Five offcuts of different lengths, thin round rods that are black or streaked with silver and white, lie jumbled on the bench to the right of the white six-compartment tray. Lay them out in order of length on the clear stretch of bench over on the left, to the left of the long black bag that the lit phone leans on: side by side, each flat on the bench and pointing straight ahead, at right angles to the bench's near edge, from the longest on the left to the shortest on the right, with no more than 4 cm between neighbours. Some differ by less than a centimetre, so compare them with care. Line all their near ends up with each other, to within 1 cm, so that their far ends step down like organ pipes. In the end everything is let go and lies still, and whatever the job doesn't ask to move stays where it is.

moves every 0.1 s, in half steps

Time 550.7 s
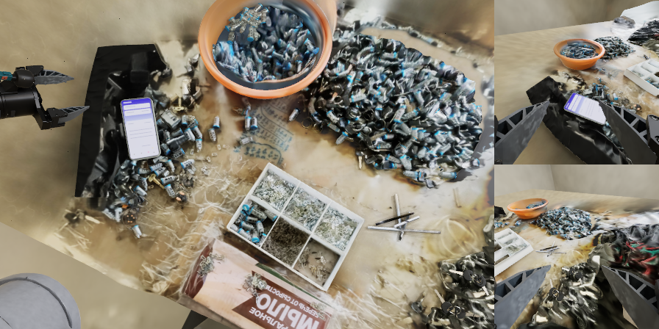C572 R631691245495557582600502505078e583608156 L412691352569559543553500415079e367627251

R495502507497506504500
R490504511494514505500
R476504525488526512500
R467508534483536519500
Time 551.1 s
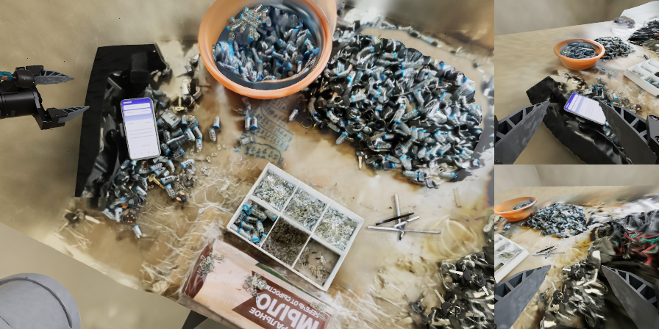C572 R628693248503564577599509488078e582606154 L412691352569559543553500415079e367627251

R458506542483538519500
R458504542483538519500
R455504544483538519500
R456506548481540520500
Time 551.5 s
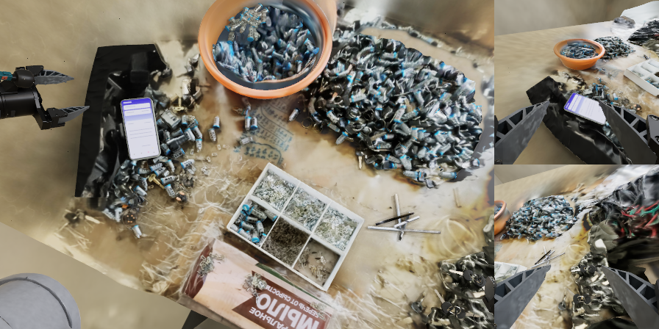C572 R622696255516576563587519455078e582607154 L412691352569559543553500415079e367627251

R454508551481538520500
R453506554483538519500
R451510555483538519500
R449514556484536521500
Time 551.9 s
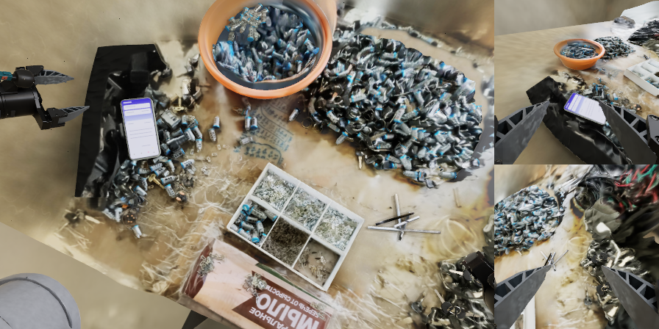C572 R614699262521587544564521426078e587613163 L412691352569559543553500415079e367627251

R449518560484536521500
R451522559483538519500
R448526563483538519500
R445532565481538520500
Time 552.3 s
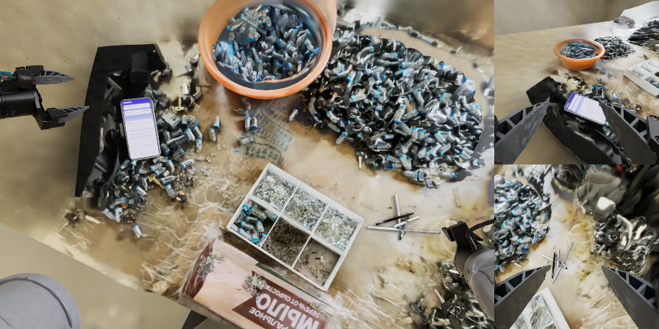C572 R605705272518595524535516408078e593622180 L412691352569559543553500415079e367627251

R444538567482540522500
R440544569484540521500
R442550568483538519500
R439554567481536520500
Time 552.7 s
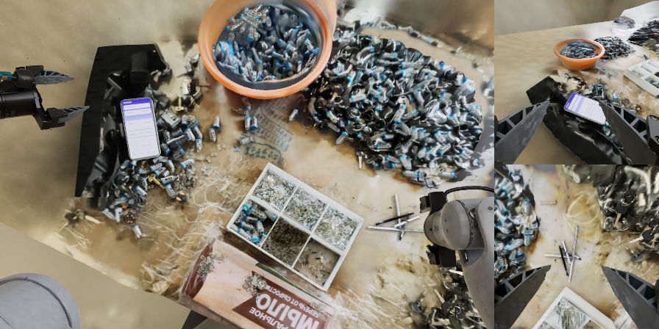C572 R594715283508600505502505400078e593632202 L412691352569559543553500415079e367627251

R452542552487526515500
R465528539494516510500
R484516517495508504500
R492506506
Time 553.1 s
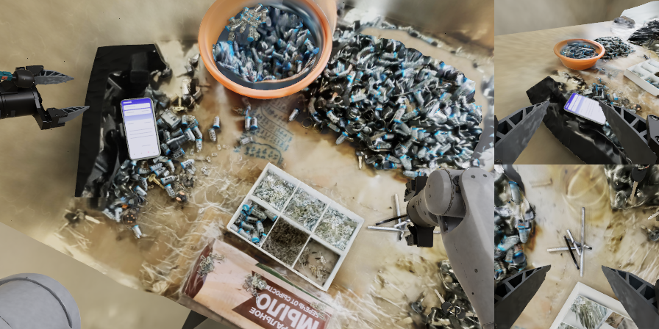C572 R589719290502600500491500400078e590636213 L412691352569559543553500415079e367627251

hold
hold
hold
R513504494499500498460
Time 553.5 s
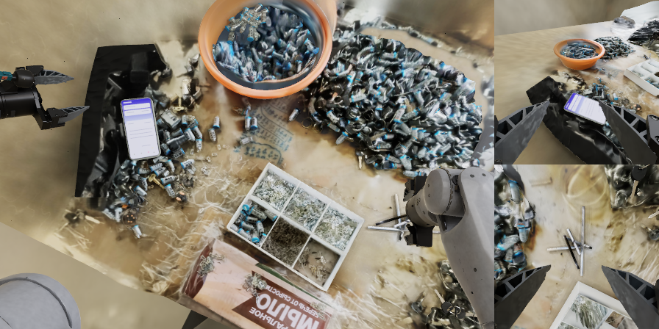C572 R588720290502600500491500400078e589636213 L412691352569559543553500415079e367627251

R526506490501500497460
R551520482499500494460
R570532475498500492475
R554556478499500494488
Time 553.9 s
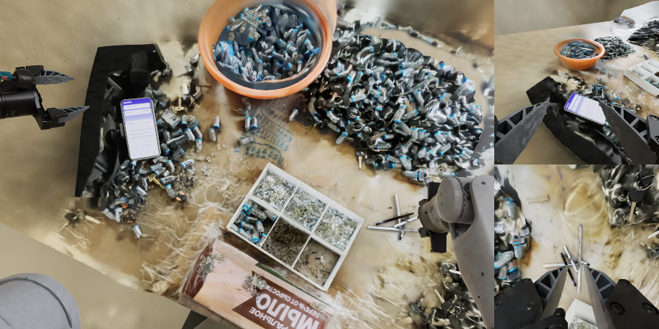C572 R597723287506600500492501400023e590636212 L412691352569559543553500415079e367627251

R535574485
R511570490
R500556496e483536511
R496538500e485530505
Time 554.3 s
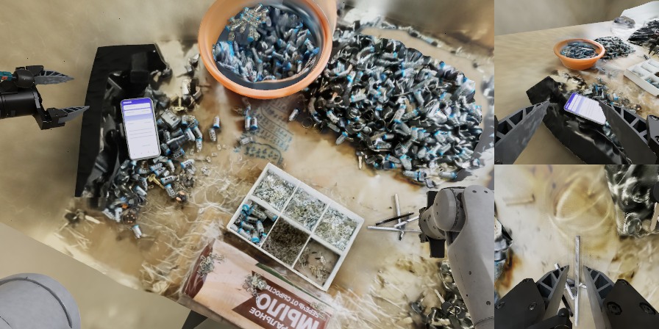C572 R602736285508600500492500400021e587642213 L412691352569559543553500415079e367627251

R492528497
R497512499
hold
hold
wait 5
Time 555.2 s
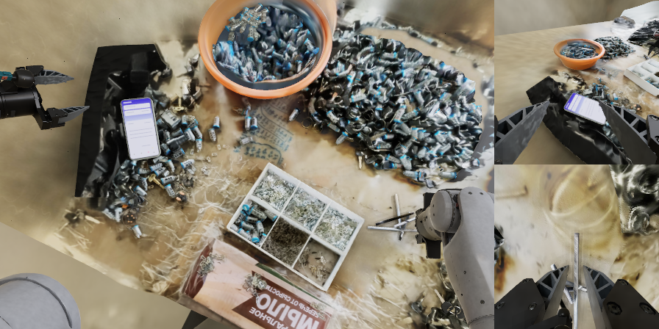C572 R602738285507600500492500400021e586644214 L412691352569559543553500415079e367627251

R500502500499500498479
R500500500499500498479
R497500499500498500492
R497500499500498500495
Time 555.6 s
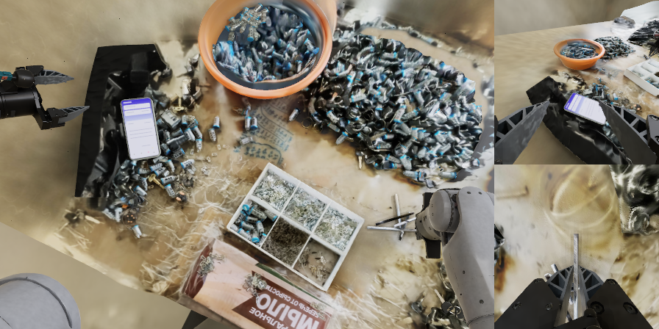C572 R602738285508600500492500400005e586644214 L412691352569559543553500415079e367627251

R499500498500500500495
R500500500500500500495
hold
R500482500 L513502494496500497460
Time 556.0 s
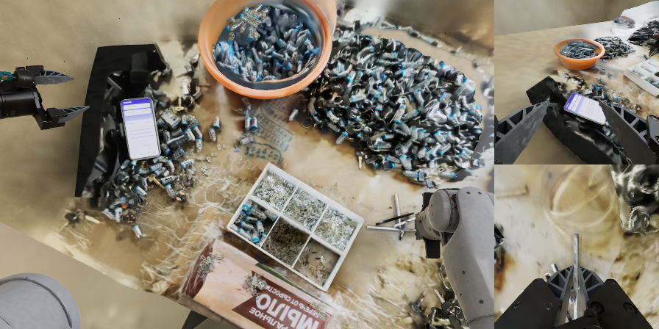C572 R601738285508600499492500400005e587643213 L412691352569559542553499415071e367628251

R500464500 L524504486491498495460
R491430509505498502495 L556508469481498489460
R478406515508494503495 L580510455474496484479
R447410532520482506495 L595514443469496482491
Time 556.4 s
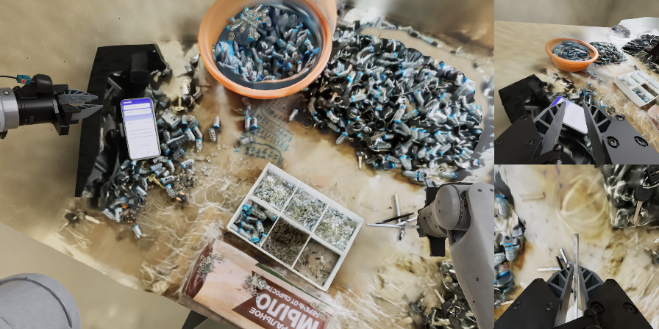C572 R596725287506600504497504400005e589639209 L425692345573558536555482418025e367628251

R415424545529472510495 L604516439466496481500
R396434546530468512495 L606516440465496479500
R394440547532468511495 L608514439465498479500
R388448545531468514495 L608512439466498481500
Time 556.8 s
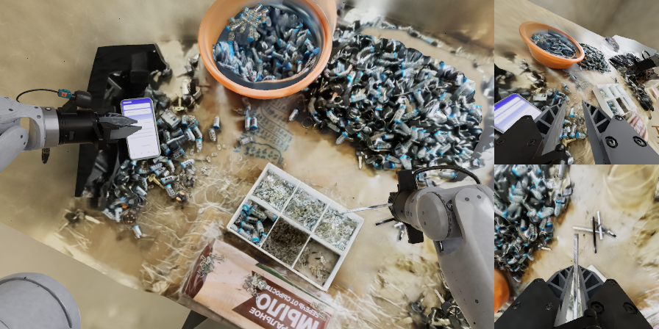C572 R575711298494596527518527405005e591637204 L446695333581554525553453429024e368629252

R386452544531468514495e496518491 L608512439466498481500
R383462548531468514495e490526503 L607512437466498481500
R375472549529468515495 L605514438464498482500
R372482548528468513495 L598512441469498482500
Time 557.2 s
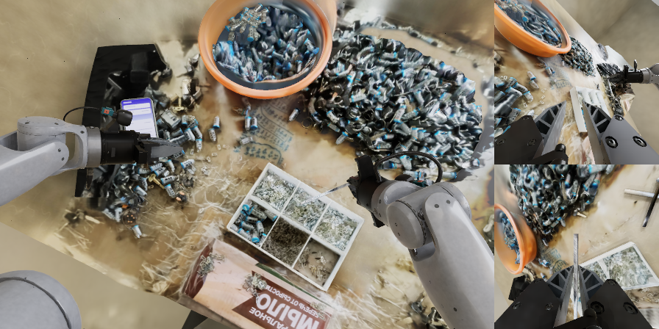C572 R551704309477587545534550421005e589641205 L468697321588546515546429446024e369629259

R371488551528468513495 L592512447472498483500
R370498547527468514495 L565510460479500488500
R371500549527470514495 L541504478488502494500
R371502549526470512495 L522496494496500495500
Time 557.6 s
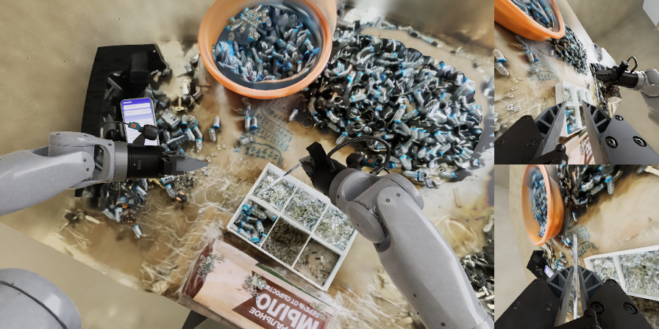C572 R529702318461575554544566439005e585647212 L479700314590542510542420457024e372631264

R369500550526470512495 L508494498
R374500548526472512495
R380500545526472512495
R412502529516480510495
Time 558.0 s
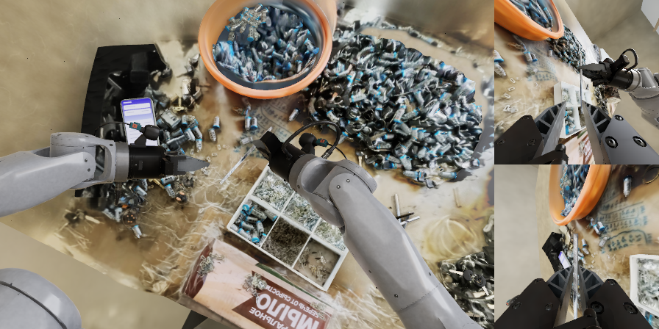C572 R502702329442558557548581466005e576654223 L480699314591541510541419457024e372632264

R443502519510488506495
R474500510505494502495
R491500500
R500500500
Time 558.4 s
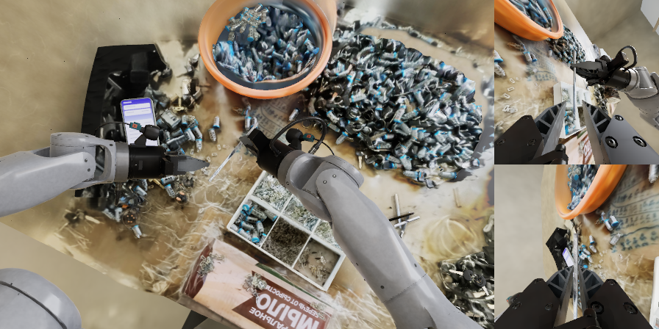C572 R497702331439556557548583470005e573656226 L480699314591541510541419457024e372633264

hold
L509504500
L519508502
L529514504
L536516505
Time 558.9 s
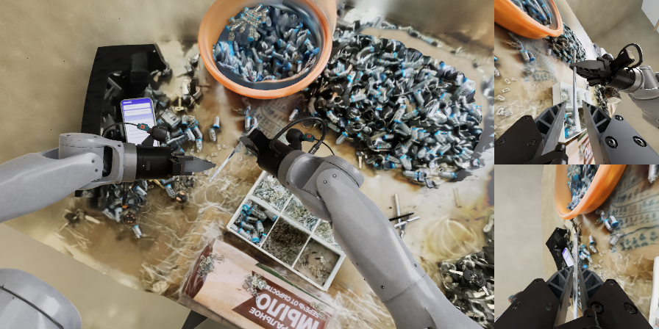C572 R497702331439556557548583470005e573656226 L483701314591541509541420457024e373637263

L531512505
L526508503
L512506503502500499476
L505502502500500500476
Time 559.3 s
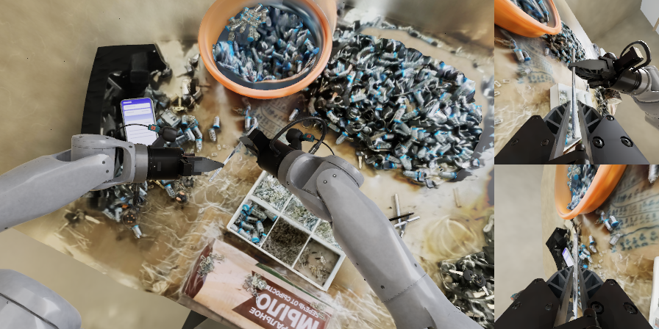C572 R497702331439556557548583470005e573655226 L488702315591540510540419456008e376644262

L501502502500500500490
hold
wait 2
R499500498500500500515
R499500498500500500515
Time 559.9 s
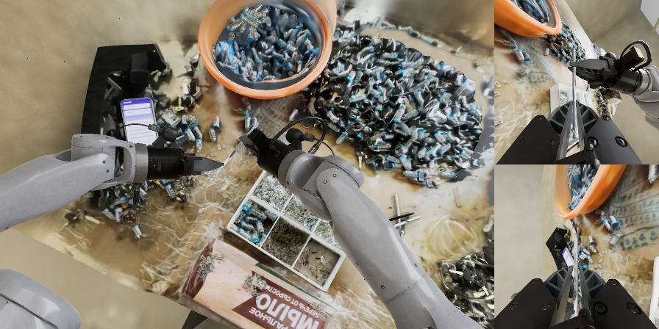C572 R497702331439556556548583470013e574655226 L488703315591540510540419456005e376643263

R511490490500500500511 L486500507502498504496
R524482480 L469500515503498505496
R558472463493508495500 L433500530505498511496
R587468449486514489500 L401500543508496516496
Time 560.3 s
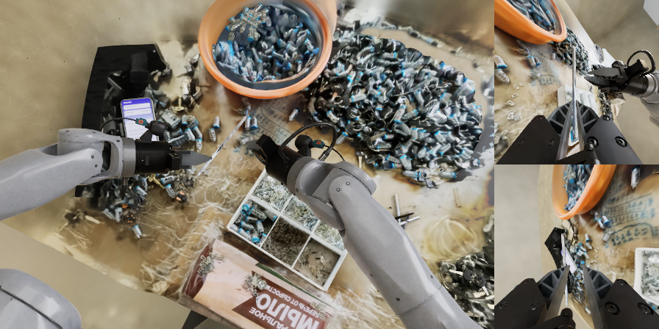C572 R501700326441558555548581467019e577653222 L482702318590542512543422455005e374638263

R612480450475522481500 L389504547509494522496
R576496472482516486500 L427506524506498517496
R575498475481516485500 L422510522505500520496
R600506458469526477500 L391506537510494524496
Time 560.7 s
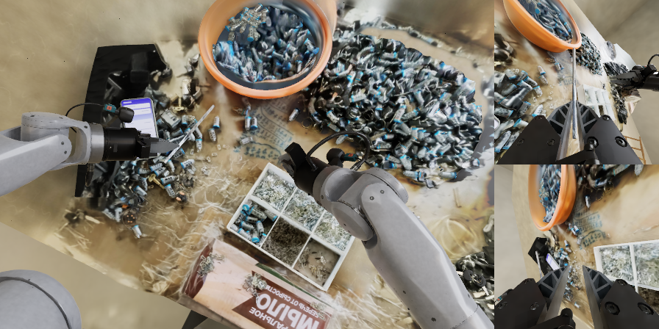C572 R518699317455574550552568448019e584647215 L464702325583553515553431451005e370625264

R622500459467530474500 L372500553514488524496
R621506457465530474500 L373498550515488526496
R623512456465530473500 L374498548517488530496
R620526455467528474500 L375498545517488530496
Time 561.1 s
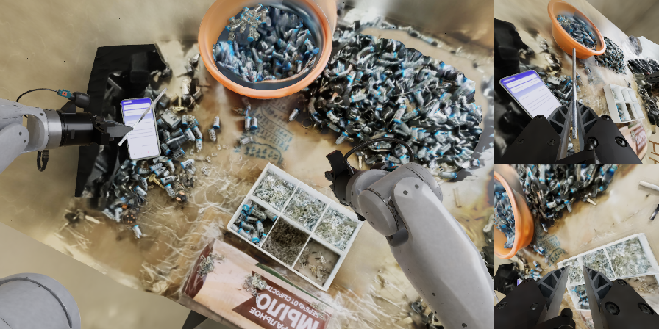C572 R546702306484593532547536419019e588640213 L434703337567568530571453448005e367628251

R620540453468528475500 L372498544517488530496
R614556451470526479500 L372498544517490530496
R609564454473522482500 L374500543517490530496
R598574455476520483500e502492504 L374500543517488532496
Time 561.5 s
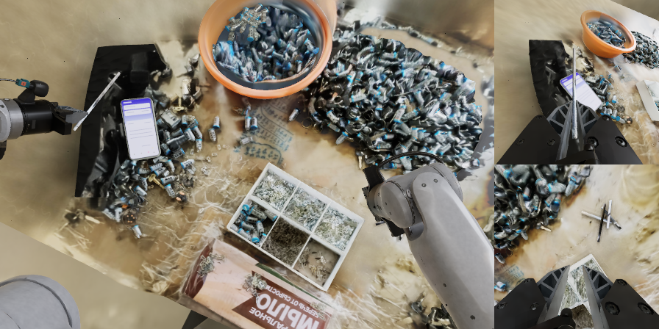C572 R569714296502599513536511407019e589639213 L408703346547577543583477449005e366627246

R589578455480518485500e499496507 L374500543516488532496
R564554471486512489500 L374500543515490531496
R540534483490506494500 L374500543517490530496e503508501
R514518493 L380520542516492528496e503512512
